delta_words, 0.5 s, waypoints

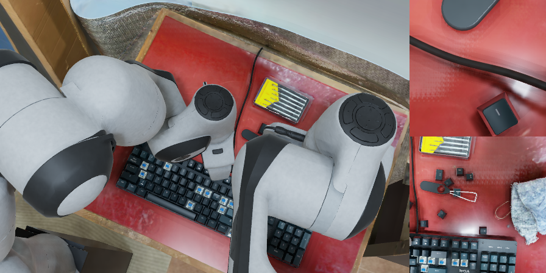R 185 863 165, -2 100 0, 94 2 -34, 78. L 16 1148 276, 0 100 0, 16 0 -99, 14. Camera 1166, 0 97 24, 100 0 0

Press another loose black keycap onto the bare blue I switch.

R close 1 L left 20 up 63 near 82 ccw 35 close 3
